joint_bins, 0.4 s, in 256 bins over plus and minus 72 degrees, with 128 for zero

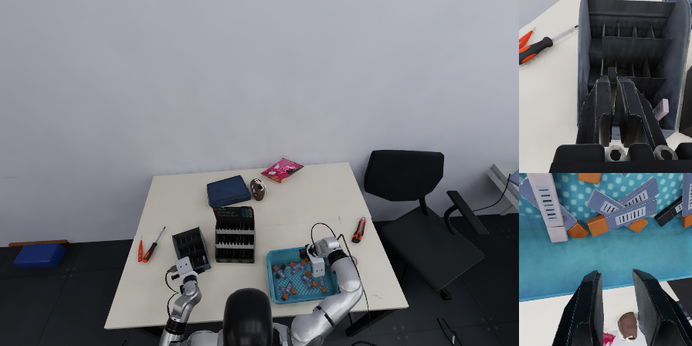R joints -91 -75 84 19 -67 -63 -3, 309 -217 84, 25 28 -93, -21 95 23, 27. L joints -7 46 9 -34 -68 38 52, 316 270 114, 87 33 -36, 36 -93 0, 5. Camera -92 -32 1077, 67 -2 -75, -7 -100 -3

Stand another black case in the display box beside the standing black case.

122 155 135 162 95 107 106 86 128 128 128 128 128 128 128 0
